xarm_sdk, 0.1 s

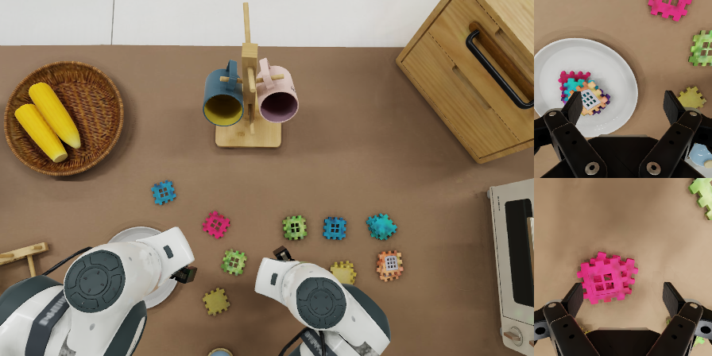R 389 -61 30, 0 3 -100, 87 50 1, 87. L 434 213 116, -1 2 -100, -32 -95 -2, 87. Camera 487 4 911, 15 -1 -99, -2 -100 1
right.set_servo_cartesian([389.5, -61.5, 30.0, 179.3, -1.7, 120.1])
right.set_gripper_position(846)
left.set_servo_cartesian([433.5, 213.1, 116.3, -178.9, 0.7, -18.5])
left.set_gripper_position(845)

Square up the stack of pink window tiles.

right.set_servo_cartesian([374.3, -72.4, 26.9, 178.9, -1.4, 126.5])
right.set_gripper_position(850)
left.set_servo_cartesian([433.6, 212.8, 116.0, -178.9, 0.7, -18.5])
left.set_gripper_position(846)
